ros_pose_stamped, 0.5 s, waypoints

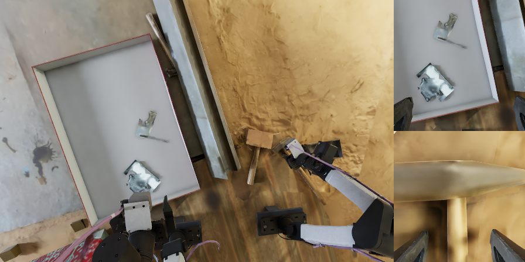R 275 -341 22, 15 9 -98, 52 -85 0, 55. L 269 276 412, 44 -2 -90, 2 -100 3, 90. Camera 475 166 904, -6 -7 -100, -9 -99 8
right_pose: {position: {x: 0.2748, y: -0.3411, z: 0.0225}, orientation: {x: -0.959, y: -0.269, z: -0.085, w: 0.022}}
right_gripper: {position: 0.0549}
left_pose: {position: {x: 0.2693, y: 0.2756, z: 0.4123}, orientation: {x: 0.974, y: 0.015, z: 0.227, w: 0.013}}
left_gripper: {position: 0.0896}

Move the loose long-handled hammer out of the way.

right_pose: {position: {x: 0.2749, y: -0.3411, z: 0.0343}, orientation: {x: -0.958, y: -0.272, z: -0.085, w: 0.020}}
right_gripper: {position: 0.0000}
left_pose: {position: {x: 0.2692, y: 0.2756, z: 0.4123}, orientation: {x: 0.974, y: 0.015, z: 0.227, w: 0.013}}
